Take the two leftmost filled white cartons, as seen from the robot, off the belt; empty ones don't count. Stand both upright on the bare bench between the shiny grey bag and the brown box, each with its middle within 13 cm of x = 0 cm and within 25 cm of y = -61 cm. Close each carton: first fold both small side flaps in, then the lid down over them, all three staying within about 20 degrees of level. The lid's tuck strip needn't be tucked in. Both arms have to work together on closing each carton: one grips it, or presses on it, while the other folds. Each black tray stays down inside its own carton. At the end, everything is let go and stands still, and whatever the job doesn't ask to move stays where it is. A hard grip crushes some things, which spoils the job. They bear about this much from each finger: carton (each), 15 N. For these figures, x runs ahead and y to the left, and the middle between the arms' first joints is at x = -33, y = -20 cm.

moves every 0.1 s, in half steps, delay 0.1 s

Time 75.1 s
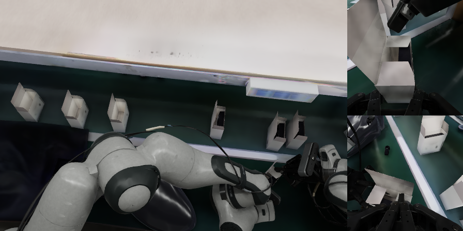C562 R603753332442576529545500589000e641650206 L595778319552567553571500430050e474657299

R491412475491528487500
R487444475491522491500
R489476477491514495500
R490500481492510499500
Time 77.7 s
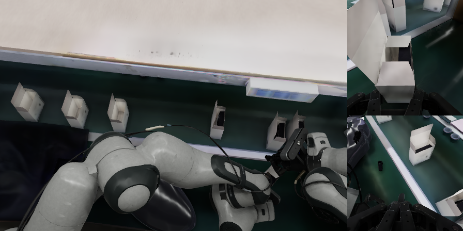C562 R590740337453581535560501580000e630636208 L595777320552567553571500430050e473657299

R553544456
R557542451
R547550455504494498500
R536554460504494498500
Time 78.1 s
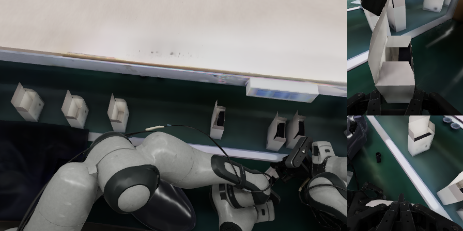C562 R596746333454582535562502578000e630636208 L595777319552567553571500430050e473657299

R521556472504492500500
R512556483504494500500e529526507
R505540491504494498500
R498524500504492500500
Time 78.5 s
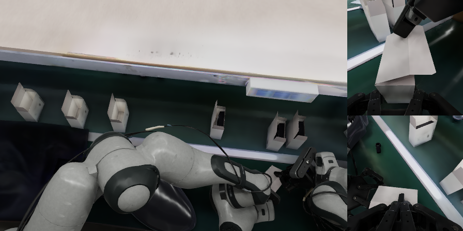C562 R601755327454582534562502578000e631638206 L595777319552567553571500430050e473657299

R500494500504492500500
R504472498504494500500
R514442480504494500500
R522418461502494500500
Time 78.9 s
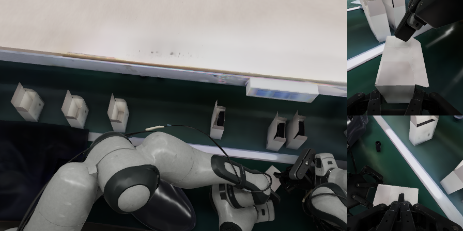C562 R602754327455582534561501579000e631638204 L595777319552567553571500430050e473657299

R530412440
R532414428
R518438446505498506500
R502460468505496508500
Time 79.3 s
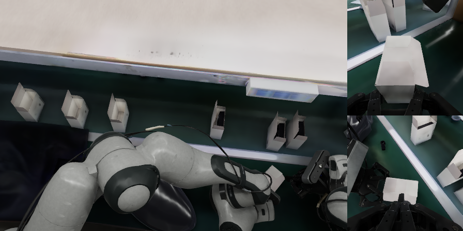C562 R608744319457584533561500579000e623639191 L595777319552567553571500430050e473657299

R488478485505494506500
R483488494502492504500
R487492495502492502500
R491494493500492502500
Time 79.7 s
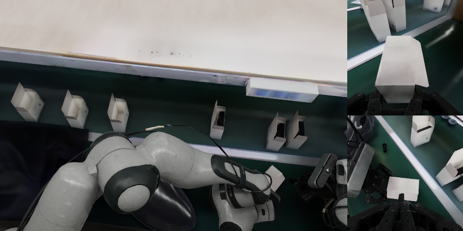C562 R608741317456582535562500578000e621642185 L595777319552567553571500430050e473657299

R495496494502494502500
R498496498
hold
R504500500
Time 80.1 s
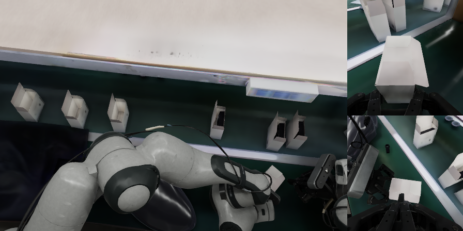C562 R607740316454582534560500580000e621643184 L595777319552567553571500430050e473657299

R506502497
R506502497
R506502499
R504502500
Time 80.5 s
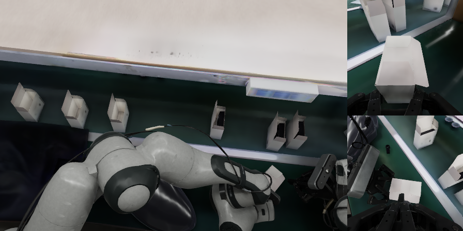C562 R606740316454582535560500580000e621643183 L595777319552567553571500430050e473657299

R504502500
hold
hold
hold
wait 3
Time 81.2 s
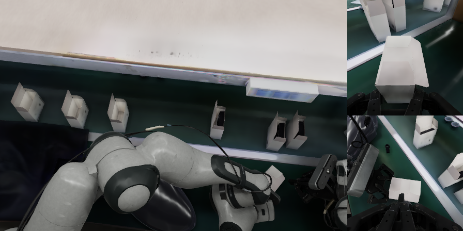C562 R607740316454582535560500580000e621643183 L595777319552567553571500430050e473657299

L500500500500500500525
L500500500500500500525
L500500500500500500522
L500500500500500500513
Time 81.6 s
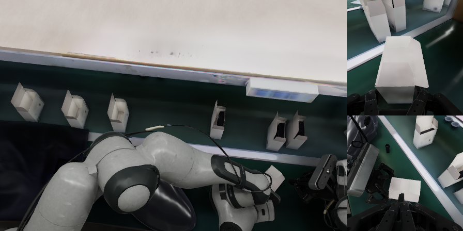C562 R607740316454582535560499580000e621643183 L595777319552567553571500430066e473657299

L500500500500500500505
hold
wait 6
L487484487500500500506
L475466473500500500506
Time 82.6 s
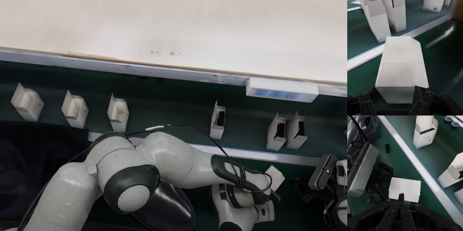C562 R607740316454582535560499580000e621643183 L595777319552567553571500430077e473656299

L455436461500500500512
L439412456500500500507
L434384483500498500505
L431368514
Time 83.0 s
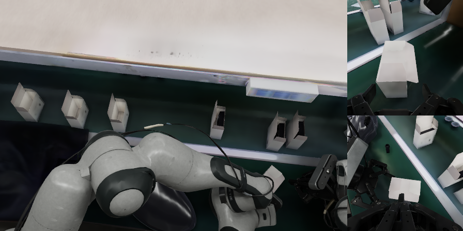C562 R607740316454582535560499580000e621643183 L593769314553567552570500429089e470650296

L425394547500488502500
L417426568500480504500
L417462570500478504500
L419492567498476504500
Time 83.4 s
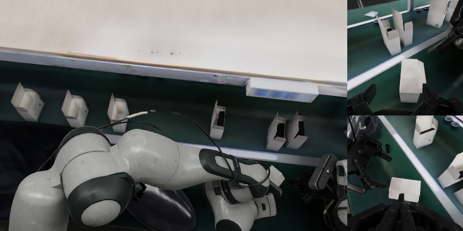C562 R607740316454582535560499580000e621643183 L587754320551566555574499433089e463638291

L421508569498474504500
L424514575498470502500
L424516581500466502500
L425514583502464500500
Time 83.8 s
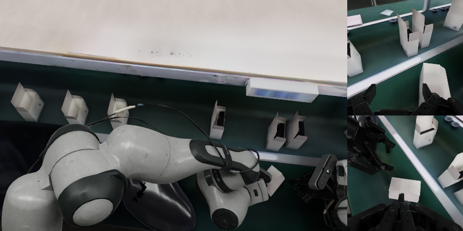C562 R607740316454582535560499580000e621643183 L578752331543567560581499442089e458635291

L426512581502464500500
L426510581502464500500
L426508581502464500500
L429508582502466500500
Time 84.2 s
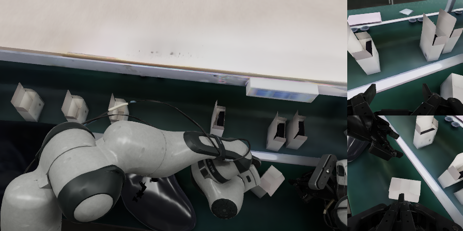C562 R607740316454582535560499580000e621643183 L567755344531568567591500458089e457635292

L431508584502466500500
L437508581502466500500
L446508574502470500500
L462508553502478498500
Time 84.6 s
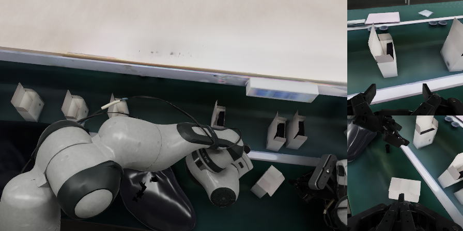C562 R607740316454582535560499580000e621643183 L558756356520568571596501472089e455635294

L473516543502482498500
L480524538502484498500
L484530536500486500500
L488532534500488500500
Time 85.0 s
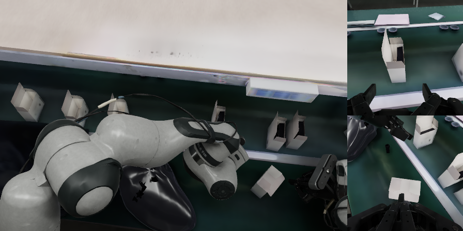C562 R607740316454582535560499580000e621643183 L553756362516567573598500479089e455636295

L491532529500490500500
L494528523500490500500
L498528520500492500500
L500528518500494500500
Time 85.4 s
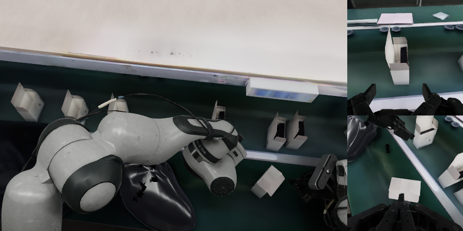C562 R607740316454582535560499580000e621643183 L552758365513567573598500482089e455637296

L500530520500494500500
L500532520
L500528518
L502524514
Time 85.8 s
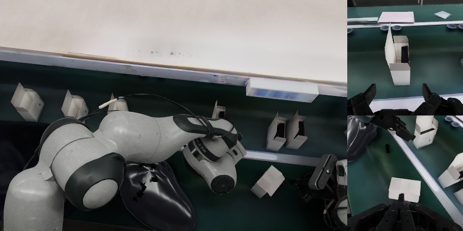C562 R607740316454582535560499580000e621643183 L552760366513568573598500483089e456639297

L501518512
L503514512
L503512510
L503508506
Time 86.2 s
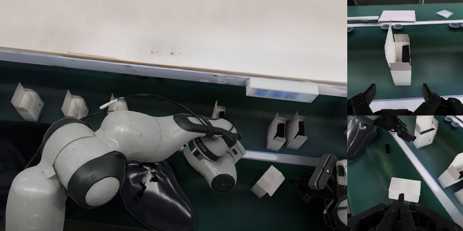C562 R607740316454582535560499580000e621643183 L552762368511568573599500484089e456640299

L502504504
hold
hold
hold
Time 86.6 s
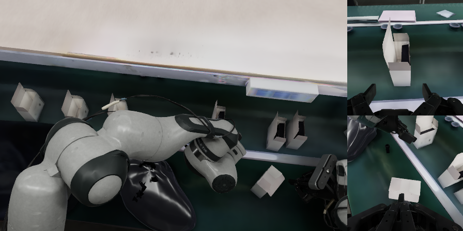C562 R607740316454582535560500580000e621643183 L552763368511567573599500484089e457642300

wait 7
L502514514
L505532528
L509546541
L515556545
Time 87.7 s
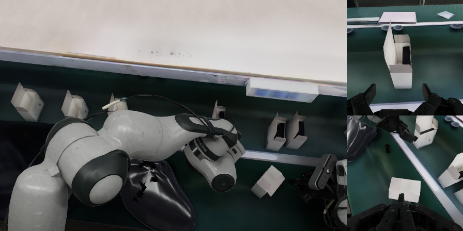C562 R607740316454582535560500580000e621643183 L552764371511566574599501484089e457643300

L516552534
L519548530496502498490
L519542526496502496490
L521536524498502496493
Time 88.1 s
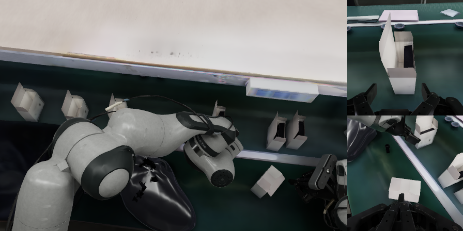C562 R607740316454582535560500580000e621643183 L552770376510566574599501485083e459648304

L518530518
L518528514496502498490
L515526512496504498490
L515526512496504498493
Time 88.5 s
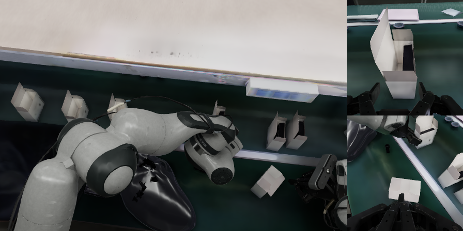C562 R607740316454582535560500580000e621643183 L552772379510566575599501486073e460651305

L514528515496504498500
L514528515494504499500
L515526510494504499500
L515522506494504499500
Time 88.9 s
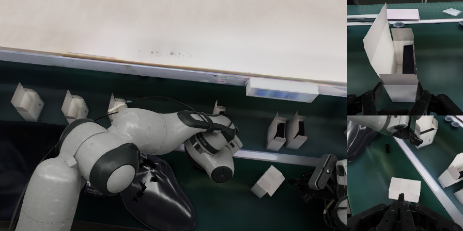C562 R607740316454582535560500580000e621643183 L553774381510565575599501486069e461653306

L514518502496504498500
L514514500496506498500
L512514499496506498500
L508512499496504500500
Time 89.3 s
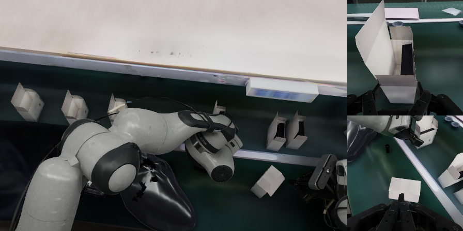C562 R607740316454582535560500580000e621643183 L553775382510566575599501486069e461654307

L504508502
L502504502
hold
hold
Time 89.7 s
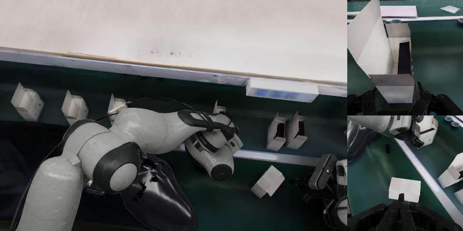C562 R607740316454582535560500580000e621643183 L555777382512566574599500484069e461656308

hold
hold
hold
hold
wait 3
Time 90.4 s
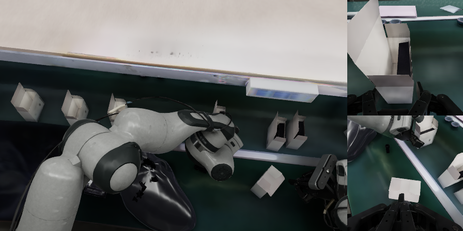C562 R607740316454582535560500580000e621643183 L555777382512567574599500484069e461656308

L498500498500500500481
L498498498500500500481
L498498498500500500484
L498498498500500500493
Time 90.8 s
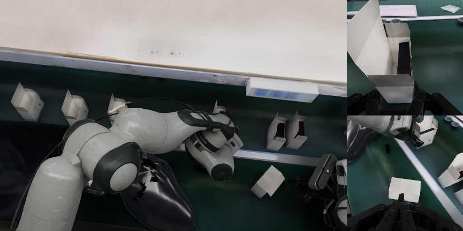C562 R607740316454582535560500580000e621643183 L555777382512567574599500484053e461656308

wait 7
L498482496
L497466492
L497448490
L496436486
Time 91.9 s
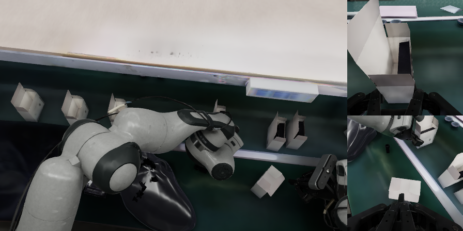C562 R607740316454582535560500580000e621643183 L555776382512567573599500484050e461655307

L494448487
L493466489
L491486489
L491498491
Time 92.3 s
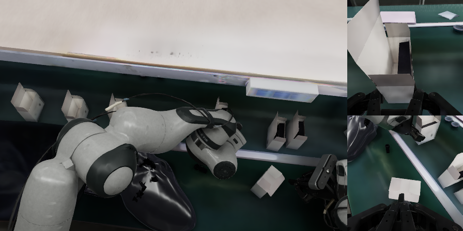C562 R607740316454582535560500580000e621643183 L555768381512566574599500484050e460650305

L491502493
L493500495
L496496496
L500494498
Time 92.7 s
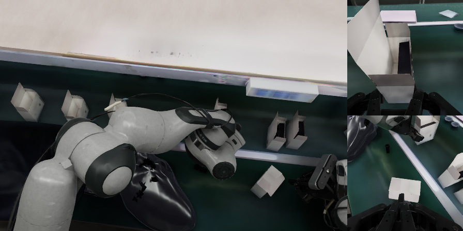C562 R607740316454582535560500580000e621643183 L554769380512567573599500484050e459650305

L500494498
hold
hold
hold
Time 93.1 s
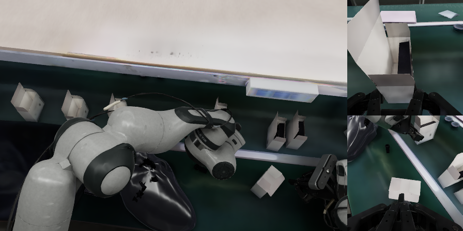C562 R607740316454582535560500580000e621643183 L554768380512567573599500484050e459649305

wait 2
R490504499500496502500 L506502479500506500500
R480506498500492504500 L510502459500512500500
R466510498503486508500 L517500432500520500500
R455512495503482512500 L521496415502526498500
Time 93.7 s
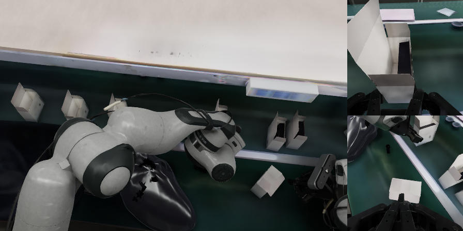C562 R606740316453582534559500581000e622644184 L555769376514568572598501481050e459648304

R455510493505480511500 L517494422504524498500
R451508491508478513500 L517492420504524496500
R449506492508478513500 L519492415504526496500
R445506490508478515500 L520492411504526496500
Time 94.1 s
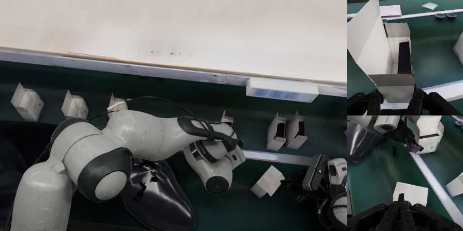C562 R601743316448580530552501585000e625645186 L558769364523569569595501468050e458645302

R441504490508476517500e536544498 L522492407504526496500
R439504491508476517500e538546498 L524490405504526496500
R441504492510476517500 L526490407503528494500
R439506493510474517500 L526490407503528494500
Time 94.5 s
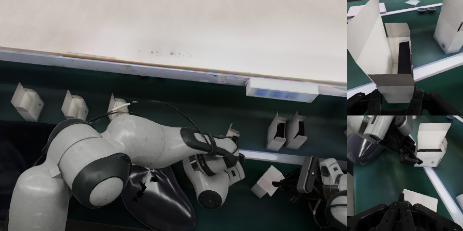C562 R593745315441576526543503590000e630649188 L560770349532569565589502454050e458641299

R437506491510474517500 L524490409503526494500
R447504492510476515500 L520490427503520494500
R445506492510476515500 L522496441503518494500
R445506492510474515500 L521502453501514494500
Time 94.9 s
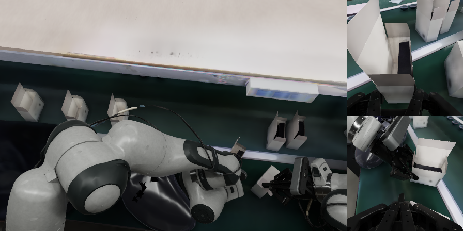C562 R585747314433571521533503594000e635653190 L562770336541569561582502443050e458639296

R453504493508478513500 L518504466501510494500
R459502494508480513500 L518510478501506494500
R465502496507482511500e531544511 L519512486501504494500
R469502495507482511500e527544507 L519514492501502492500
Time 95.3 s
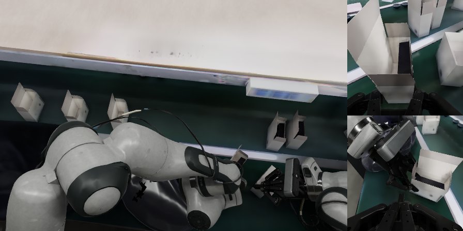C562 R578748313428567516524503597000e640657194 L563772331543569558579502439050e459639295

R473500497507484511500 L520516496501502492500
R480498498507488509500 L520518498501502492500
R484496498507488509500 L520520500501500494500
R483498496507488507500 L520522502501498494500
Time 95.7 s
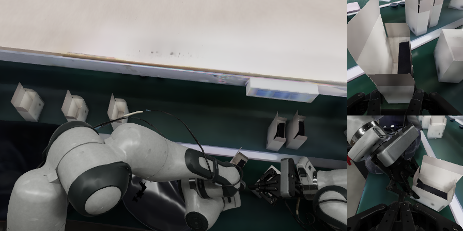C562 R574749313425565513519502598000e643660196 L563773329545568557578502437050e459639296

R483498496507488507500 L521524506501498494500
R486498498507490507500 L521522508501498494500
R490498497505492506500 L523518510503498494500
R496496498505494506500 L524512513503498492500
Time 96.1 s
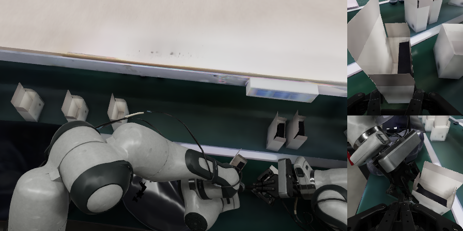C562 R571750313423563511515502599000e644661198 L562776328545569556577502437050e459640297

R498496498505494506500 L526508513503498492500
R500496498504496504500 L526506513503496492500
R500496498504496504500 L526506513503496494500
R500496498504496504500 L526506513503496494500
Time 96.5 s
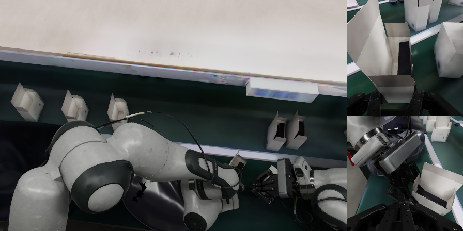C562 R571750313423562510514501599000e645662198 L562776328545569557577501437050e460641297

L523506510503498494500
L519506506
L510504503
L504502502
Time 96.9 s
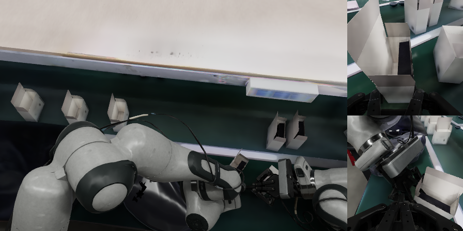C562 R571749313421561510512500599000e645664197 L565777330546567558578500438050e461642297

hold
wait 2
R481510508
R460518517
R441520531
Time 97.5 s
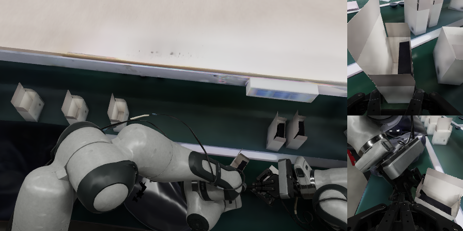C562 R570750313421561510512500599000e646664199 L565777330547567558578500438050e462643297

R426518542
R433514554498504496500
R446512560497508494500
R483516564497512492500
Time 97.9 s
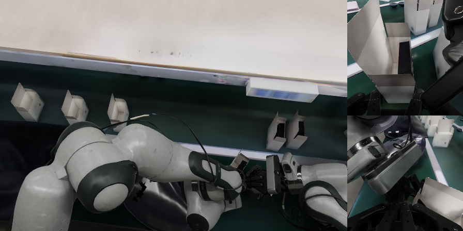C562 R561751318421560509511499599000e649665208 L565777330547567558578500438050e462643297

R513524567495516489500e509484565
R529534561495518489500
R532542555496518486500
R520534538497514490500
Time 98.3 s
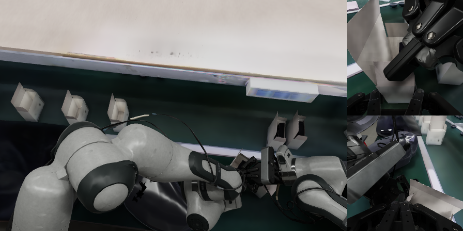C562 R561754326423562513516499599000e652666216 L565777330547567558578500438050e462643297

R511524523497510492500
R513492525497510490500
R517464530496512486500
R534450549496516480500
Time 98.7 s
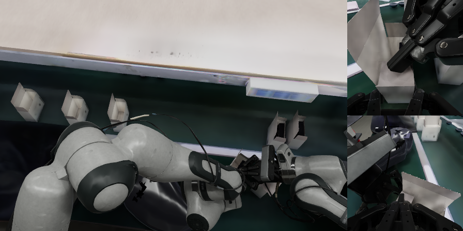C562 R563755329424563515520500598000e652665219 L565777330547567558578500438050e462643297

R545446559493518477500
R546458553492516479500
R551474557490516479500
R551486563490516481500
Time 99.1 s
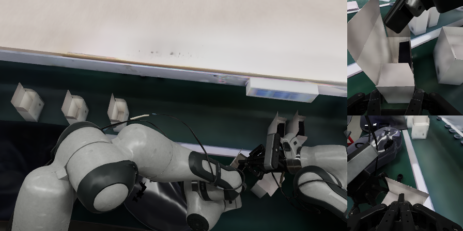C562 R569748337430569520526498596000e650660220 L565777330547567558578500438050e462643297

R545492561490512483500
R539504562490510485500
R535516563491510487500
R517534540493508491500
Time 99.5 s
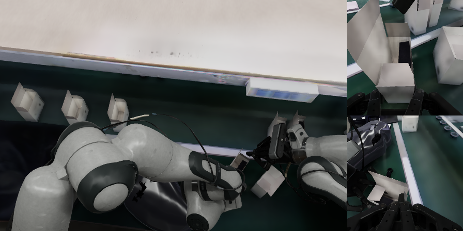C562 R576748345436573523532498595000e649656224 L565777330547567558578500438050e462643297

R500546518493506493500
R479540492495506494500
R467528475499504494500
R464524470501504494500
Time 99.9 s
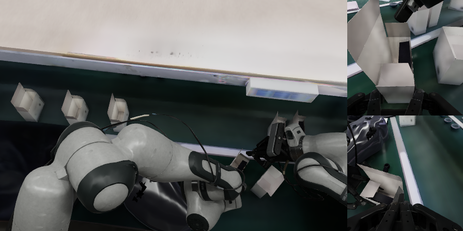C562 R577754346437575521533501594000e649656230 L565777330547567558578500438050e462643297

R468528467501504494500
R479522478501506494500
R491512489501506494500
R498490496501508492500
